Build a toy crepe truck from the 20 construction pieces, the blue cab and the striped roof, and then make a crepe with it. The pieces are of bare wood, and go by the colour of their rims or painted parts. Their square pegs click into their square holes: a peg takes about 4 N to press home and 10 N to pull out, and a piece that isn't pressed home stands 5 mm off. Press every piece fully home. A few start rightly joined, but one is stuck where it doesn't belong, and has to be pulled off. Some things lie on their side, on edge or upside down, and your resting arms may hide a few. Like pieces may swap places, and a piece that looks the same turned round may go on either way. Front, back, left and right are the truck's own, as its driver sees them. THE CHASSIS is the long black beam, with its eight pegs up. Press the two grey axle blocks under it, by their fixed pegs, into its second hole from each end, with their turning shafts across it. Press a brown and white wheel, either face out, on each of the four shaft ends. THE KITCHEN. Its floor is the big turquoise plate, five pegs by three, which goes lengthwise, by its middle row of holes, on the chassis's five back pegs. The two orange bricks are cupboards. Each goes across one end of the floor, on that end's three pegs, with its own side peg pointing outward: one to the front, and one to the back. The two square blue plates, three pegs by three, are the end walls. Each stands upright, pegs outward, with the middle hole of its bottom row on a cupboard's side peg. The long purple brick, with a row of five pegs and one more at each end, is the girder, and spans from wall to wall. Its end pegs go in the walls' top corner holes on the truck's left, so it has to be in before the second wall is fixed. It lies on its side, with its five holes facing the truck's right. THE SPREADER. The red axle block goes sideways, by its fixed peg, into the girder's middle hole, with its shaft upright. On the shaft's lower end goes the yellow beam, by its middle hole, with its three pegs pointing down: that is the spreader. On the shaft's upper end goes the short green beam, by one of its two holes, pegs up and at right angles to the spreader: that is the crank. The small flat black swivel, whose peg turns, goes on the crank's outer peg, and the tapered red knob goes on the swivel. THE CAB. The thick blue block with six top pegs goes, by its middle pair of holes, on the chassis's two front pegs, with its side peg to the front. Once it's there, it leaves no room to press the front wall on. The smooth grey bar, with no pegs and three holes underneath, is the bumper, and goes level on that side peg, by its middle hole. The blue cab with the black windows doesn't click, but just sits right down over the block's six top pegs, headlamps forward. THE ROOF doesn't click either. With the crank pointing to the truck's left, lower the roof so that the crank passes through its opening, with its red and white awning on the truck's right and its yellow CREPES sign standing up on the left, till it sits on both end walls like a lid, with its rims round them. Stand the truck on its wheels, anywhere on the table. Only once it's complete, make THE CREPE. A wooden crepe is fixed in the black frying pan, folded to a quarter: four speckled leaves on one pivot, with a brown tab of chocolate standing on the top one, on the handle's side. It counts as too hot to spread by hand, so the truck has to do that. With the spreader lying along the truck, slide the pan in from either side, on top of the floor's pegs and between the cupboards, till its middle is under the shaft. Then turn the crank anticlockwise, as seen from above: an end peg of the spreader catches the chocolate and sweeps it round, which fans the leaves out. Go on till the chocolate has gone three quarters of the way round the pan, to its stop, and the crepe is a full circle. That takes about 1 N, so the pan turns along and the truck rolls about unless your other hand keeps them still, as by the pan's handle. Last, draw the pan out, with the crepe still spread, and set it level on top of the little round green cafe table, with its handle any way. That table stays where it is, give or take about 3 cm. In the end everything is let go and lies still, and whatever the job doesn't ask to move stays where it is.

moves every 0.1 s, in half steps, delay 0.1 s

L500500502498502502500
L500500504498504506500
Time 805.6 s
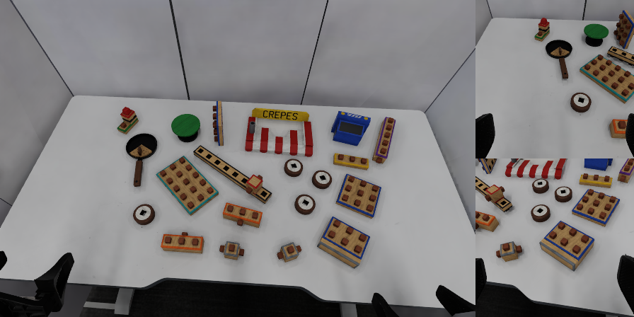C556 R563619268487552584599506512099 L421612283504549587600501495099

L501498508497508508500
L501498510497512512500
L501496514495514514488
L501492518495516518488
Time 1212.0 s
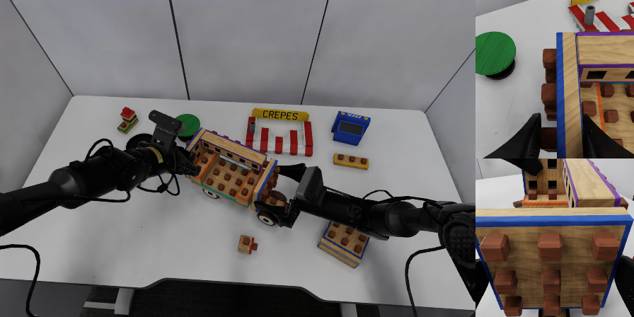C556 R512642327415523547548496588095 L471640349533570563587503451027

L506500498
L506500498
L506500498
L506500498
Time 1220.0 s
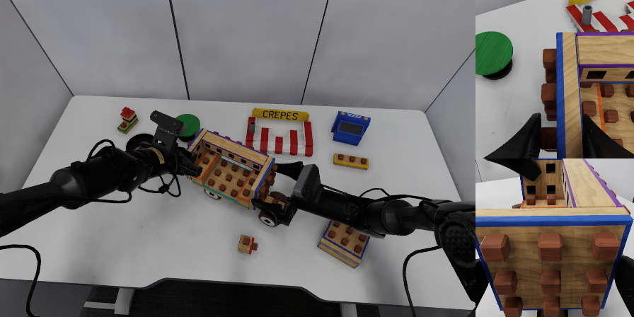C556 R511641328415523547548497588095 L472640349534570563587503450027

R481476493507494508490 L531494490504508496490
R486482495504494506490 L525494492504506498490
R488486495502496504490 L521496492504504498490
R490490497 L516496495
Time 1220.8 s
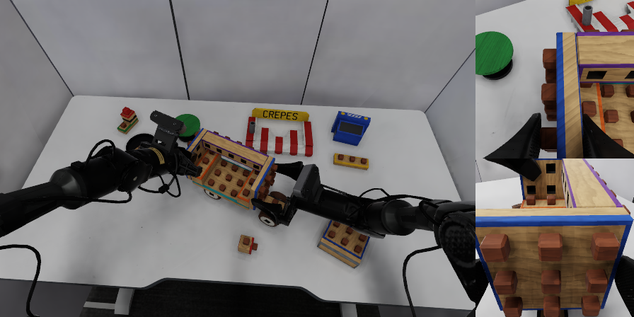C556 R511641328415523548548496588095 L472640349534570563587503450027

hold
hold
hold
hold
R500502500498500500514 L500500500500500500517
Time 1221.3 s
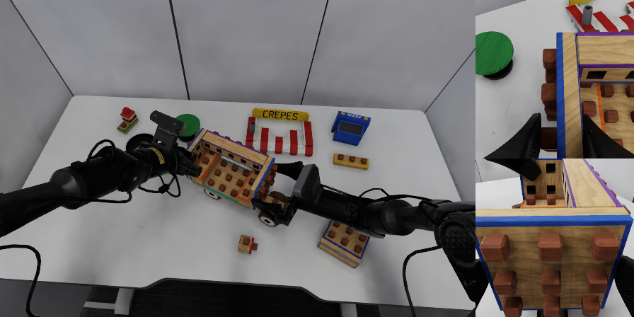C556 R511641328415523548548496588095 L472640349534570563587503451027

R500502498498500500505 L500500500500500500517
L500500500500500500514
hold
hold
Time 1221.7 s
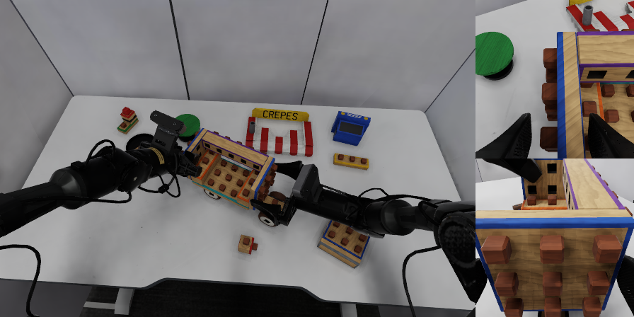C556 R511641328415523547548496588098 L471640349533570563587503450042

hold
R512500497 L498492494
R519496493 L493484488
R531494488500502498500 L489474481
R539492485 L486466473
R548498498500508494500 L483456467502500500500
R553502514499512492500 L481450461
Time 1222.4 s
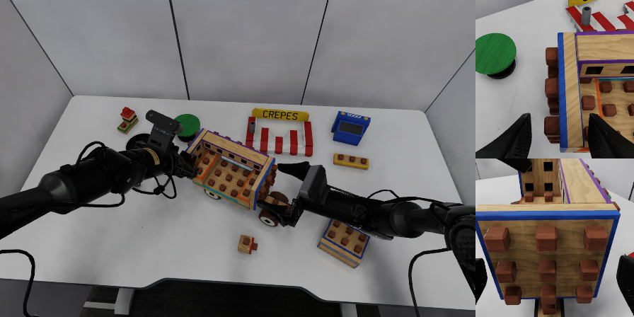C556 R515641328416524549549496587098 L470636346533570563586504450042

R553510538499520486500 L489438467512506499500
R552520556499524482500 L500432474522512500500
R536514545499518486500 L505450486520510500500
R540512553501520486489 L516448495526514502500
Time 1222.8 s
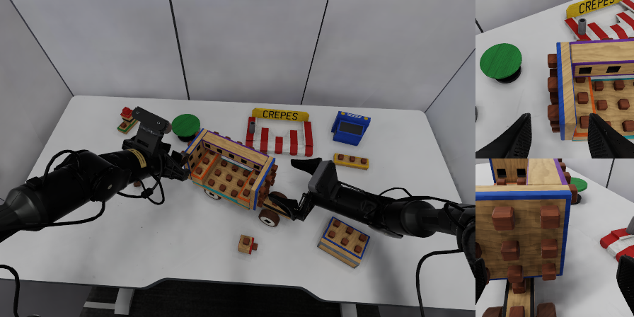C556 R523643333423530556556492582098 L468627342535566567585508448042

R545516561499524486489 L526440500534518501500
R556520572497530484494 L536428495540524499505
R562524576495534482500 L542422493542526495505
R566526575493534483500 L543426487538526495500
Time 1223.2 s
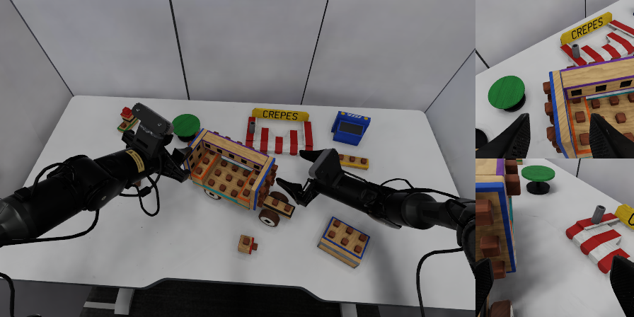C556 R529644343433536565565487575088 L472618341541554573579519441045

R570526573493534483500 L541432483536526495500
R561524562493530484500 L535444481530522496500
R564524557491530485500 L535454479528522498500
R570522557491532485500 L536460477526526500500
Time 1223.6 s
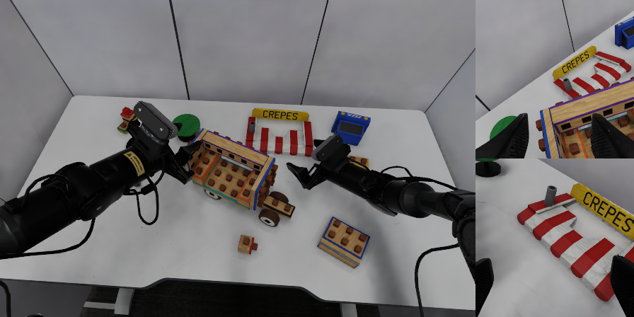C556 R538647354449544574576483563088 L478609339552540576571530436046

R564520549491530487500 L535466479522524500500
R570520547489532489500 L539486479520528502500
R574522547487534487500 L543506479518532505500
R565520537487528489500 L535514483512526505500
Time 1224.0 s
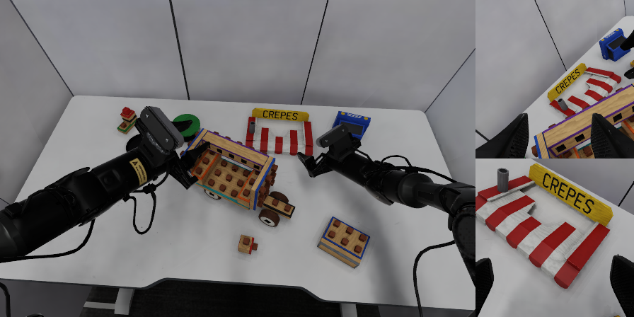C556 R548649362465550579584480550088 L484605336562531572560541431046

R571522535485532491500 L536532477508530505500
R577522534483536491500 L536546473505534508500
R562518525485528493500 L528538478502526506500
R564520521483530493500 L530544468500530506500
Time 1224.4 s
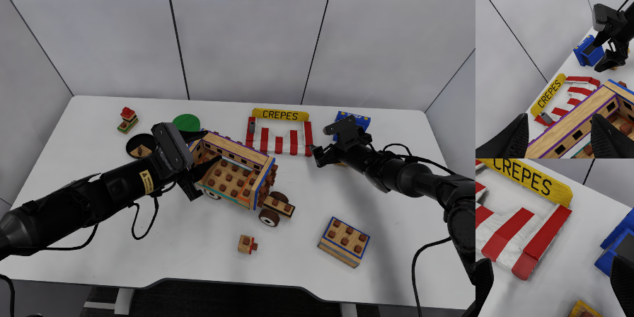C556 R559652368482558580591478537088 L491610331573530562545548424046

R568522521480534496500 L529550460496534506500
R555520516484526497500 L522542468496526506500
R557520510482528497500 L521548462492528507500
R559520506478532500500 L521554458490530507500
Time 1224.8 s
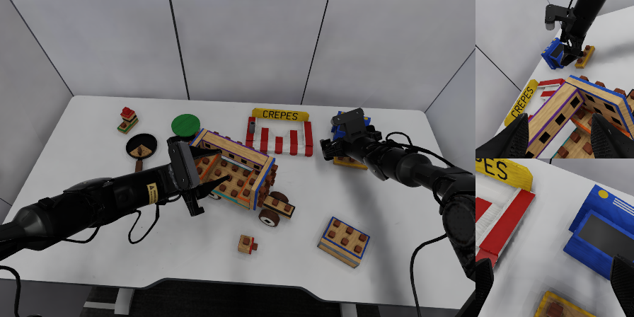C556 R568654372495565576595478524088 L496617325581533549528550418046

R548518504482526499500 L515548465490526505500
R546518499478526502500 L514558469484526505500
R546520495476526504500 L512568475481526507500
R540520493478524504500 L511564481481522507500
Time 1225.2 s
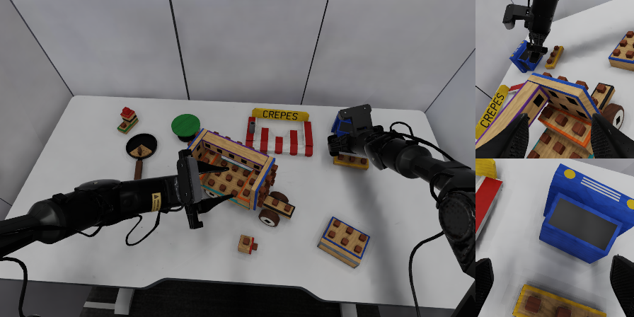C556 R575656372506572569597480512088 L499626318586539533513547412046

R535520487476524506500 L509566483478522506500
R533520485474524506500 L507570485476524506500
R527518486477522508500 L505560488478520504500
R523518480473522510500 L501562482476520504500
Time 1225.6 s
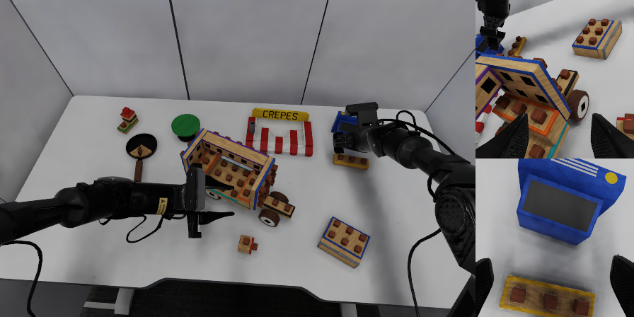C556 R580658371513580559599484501088 L500639314587546515498536407046

R518518477469524512500 L496566478472522504500
R514516479475518510500 L497552482478516504500
R508514475475516512500 L494550478476516504500
R504514474475514512500 L492548479476516504500
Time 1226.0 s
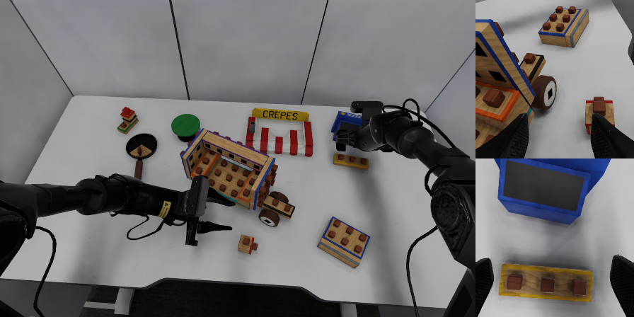C556 R582659368514588546599489491088 L499649309587549499485523404046

R504512480479512510500 L493536484480512501500
R500512480481510509500 L495534482482512501500
R499512482483508509500 L497530484482510501500
R501512486486506507500 L497524488486508501500
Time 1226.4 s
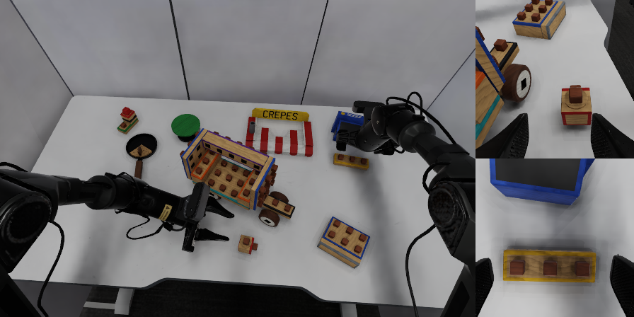C556 R581660365511593535599494485088 L498656305585550486477513404046

R501516488488504507500 L503520492488504501500
R501520492488504505500 L508518493492502499500
R502520494490504505500 L510516495492502499500
R504518494492502503500 L510514497494502498500
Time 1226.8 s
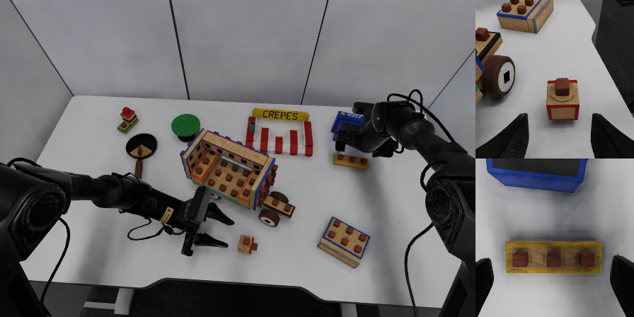C556 R580662364508595530598497483088 L498660303584550480473507404046

R504520496494502502500 L514510499
R506522498494502502500 L516510497496500498500
R506524500494502502500 L518510495
R506520500 L516508499
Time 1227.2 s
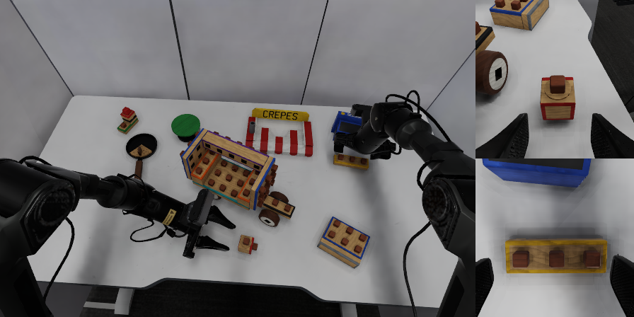C556 R580664364507596528598498482088 L499662301584549478472504404046

R506514498 L512504501
R506508498 L508502503
R506506498 L506500504
R506506498 L506500504
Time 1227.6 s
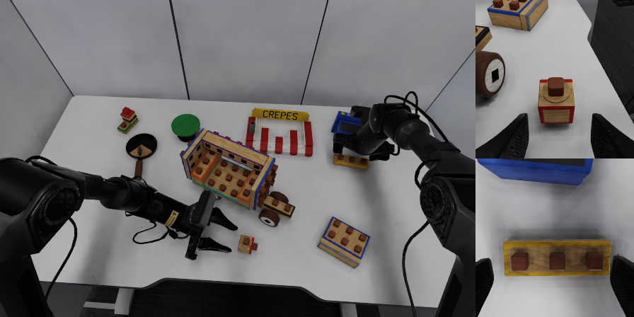C556 R580665364507596527598498482088 L500663301584549478472504404046

R506506498 L506500504
R506504498 L506500504
R504504498 L504500504
hold
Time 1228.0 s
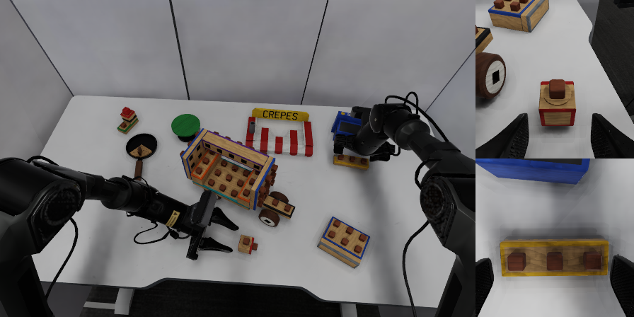C556 R580666363507596526598498481088 L500663301585548478473504404046

hold
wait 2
R502508500 L512510497500502502500
R502516502 L524516494
R502520502 L529518492
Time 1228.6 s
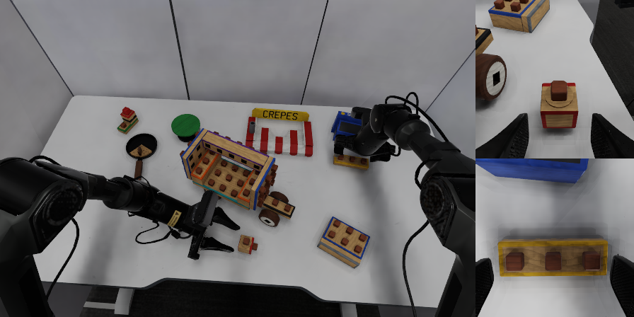C556 R580666363507596525598498482088 L502663301585548477472504404046

R502516502 L524514494
R500512506 L518510497
R500510506 L516508499
R500510506 L516508497
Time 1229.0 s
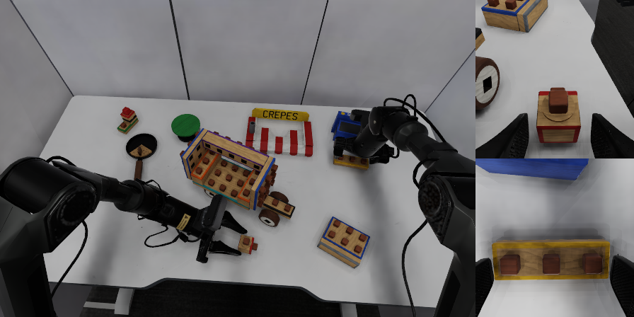C556 R581669363507597524598498481088 L506666300584549477472503404046

R500508506 L516508497
R501508508 L514508497
R501506508 L512508499
R503506508 L508506499
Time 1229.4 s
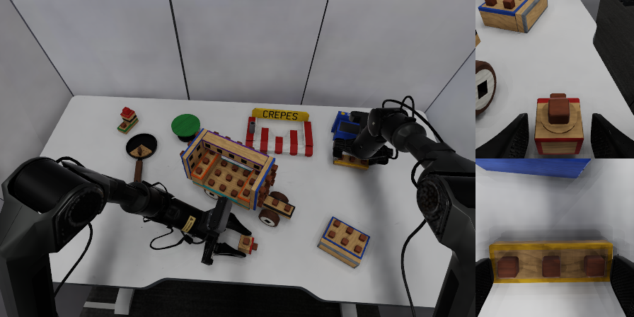C556 R581670363507597524598498482088 L508667299584549477472503404046

R503502508504500500460 L504504500500500500460
R503502508504500502460 L502502500500500500460
R502502506502500500460 L500500500500500500468
R502502506502500500460 L500500500500500500470
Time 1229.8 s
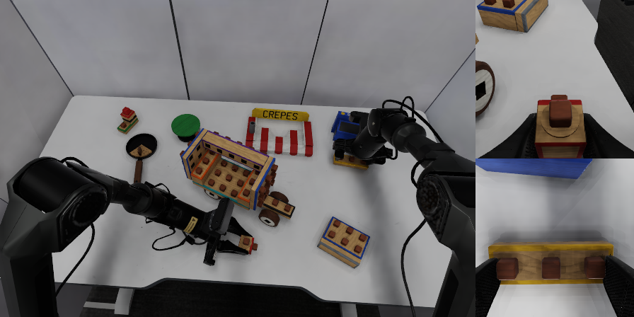C556 R580670363506597524598498481077 L509668299584549477472503404031

R502502506502500500460 L500500500500500500470
R500502506 L500500500500500500470
R500502504
R500502504
hold
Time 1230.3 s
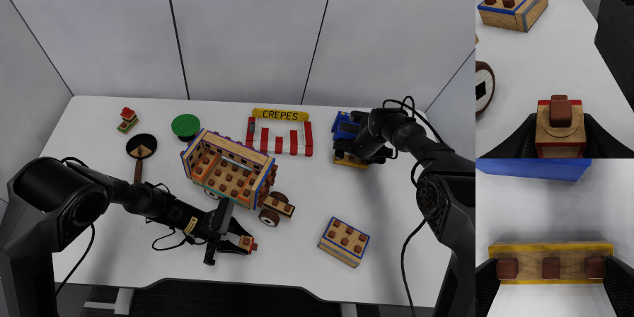C556 R581670364506597525598498481077 L509668299584549477472503404031

hold
L502490500
L502480498
L502466496
L502452494504502500490
L503440482506502498490
L504434474506504496490
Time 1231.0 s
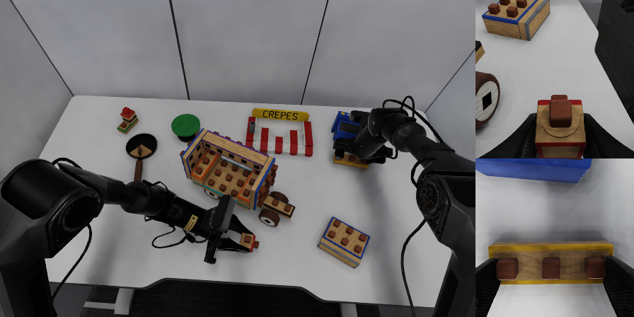C556 R581670364506597525598498481077 L510663299584549478473504404031

L505428458506504496490
L504426448508504493490
L502436450508504493490
L503434458507498491490
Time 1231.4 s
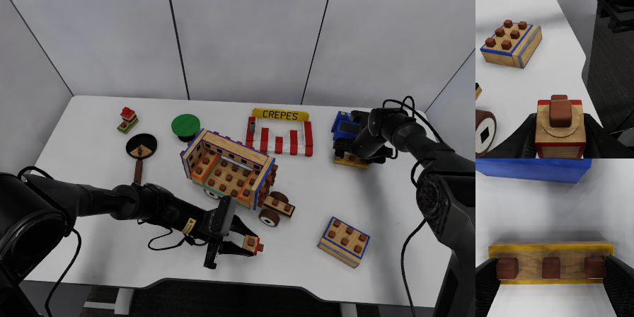C556 R581670364506597525598498481077 L511652293585547478471509405031

L507426463505492490490
L508424467505488488490
L516430503499476488490
L521438537495466488490
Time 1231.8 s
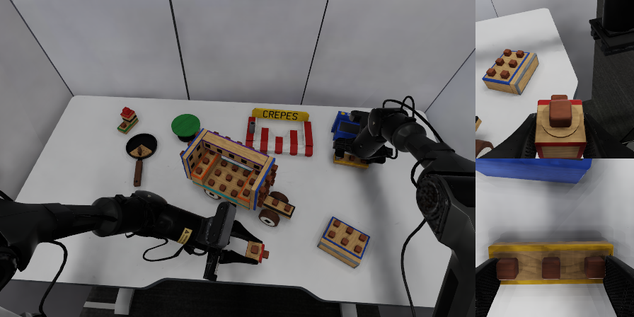C556 R581670364506597525598498481077 L513641288589543483474515405031

L517458541493470492490
L518454553491466491490
L521446561489462487490
L516454549491470489490
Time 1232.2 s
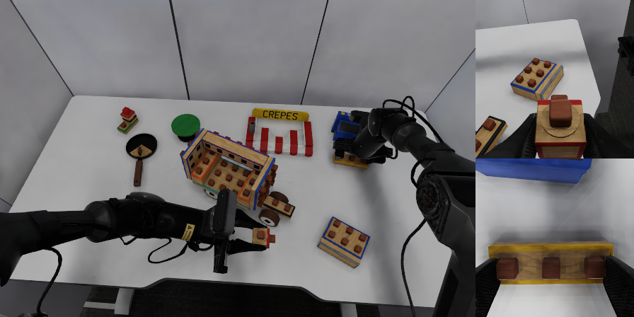C556 R581670364506597525598498481077 L516635295592539497492512401031

L514450551489468487490
L512444555487466485490
L511434563483460481490
L509430568480456479490
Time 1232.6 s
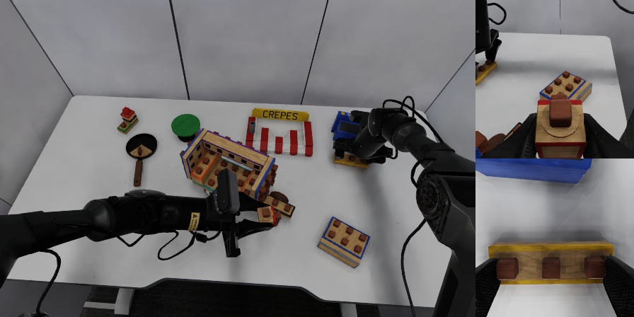C556 R581670364506597525598498481077 L518629304593534512511505401031

L505430564478458480490
L501432560476458480490
L498434556474460478490
L496436552474462476490
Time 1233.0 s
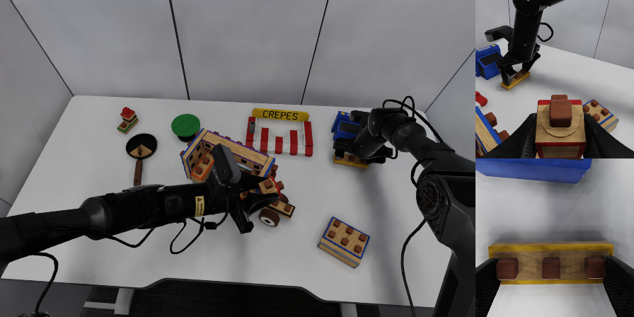C556 R581670364506597525598498481077 L519620315591528530534491406031

R500490500 L493438547472464476490
R500480498 L491438543472466474490
R496466496500502504490 L489440537470468474490
R493454492498504506490 L486440533470468474490
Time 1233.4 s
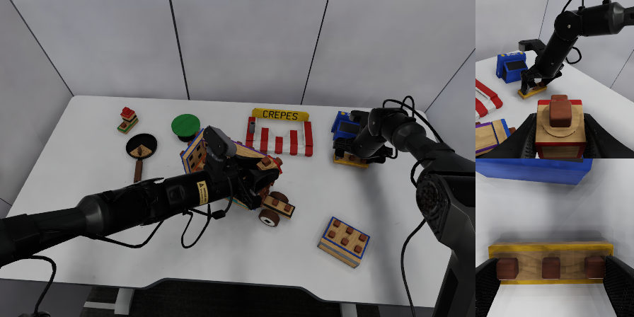C556 R581670364506597525598499482077 L518614324586525544550472418031

R487442483497506512490 L486444529468470472490
R480432473495510518490 L488446525468472472490
R471424464494512527490 L488448521466474470490
R461422459492514533490 L489450517466476472490
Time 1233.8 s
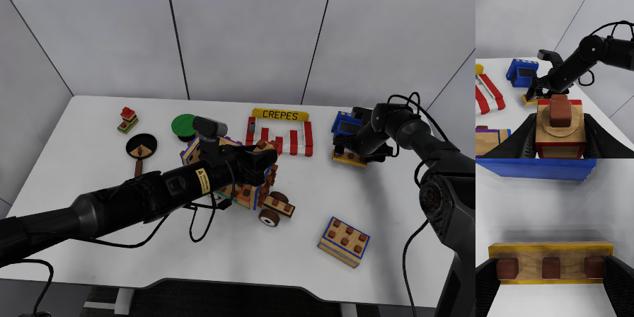C556 R578666363500597524597505478077 L516608329581523554558452435031

R450418454493516541490 L489452511464478471490
R442418446491516545490 L488454507464478471490
R457436457492510533490 L492462503476486478490
R455434455493508535490 L494462500476488480490
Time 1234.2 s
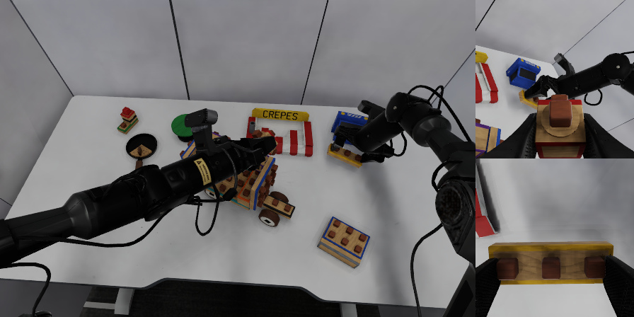C556 R571657359483596523592524469077 L514604332576525560558432455031

R450430450491510539490 L494460498474488478490
R442422442489512545490 L496456494468486472490
R435416439490514549490 L495456492464486471490
R433414441492514549490 L497458488462486469490
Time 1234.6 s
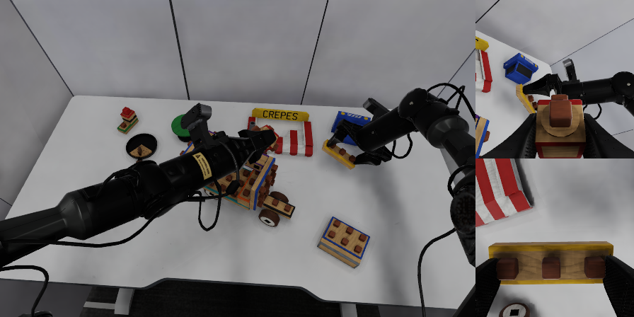C556 R564649354466591523583540461077 L513602332574527561553420472031

R433412441492514551490 L499458484462488469490
R451432456493508535490 L497466486474492478490
R450432454493508537490 L499464484474494478490
R444428448491510541490 L501462482472494476490
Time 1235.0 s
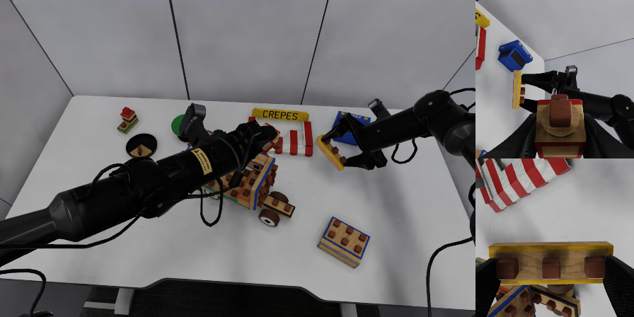C556 R556640349449582525568556453077 L513600330574530561543410492031

R454438453492506533490 L501464486478496480490
R450432452493508535490 L503464482476498478490
R446426448493508541490 L504462476472498476490
R438416443491512547490 L506456467464498473490
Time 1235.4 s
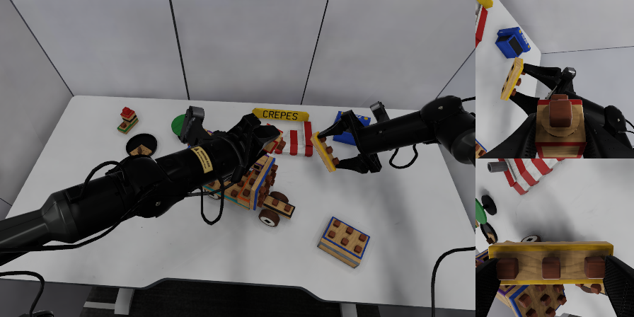C556 R550634345438574527554565447077 L515598327575532558534406508031

R433410441494512551490 L507452463462500471490
R431408441494510553490 L509452463462502471490
R429408441496510552490 L509454461464504471490
R446426452497504538490 L506464471476502480490
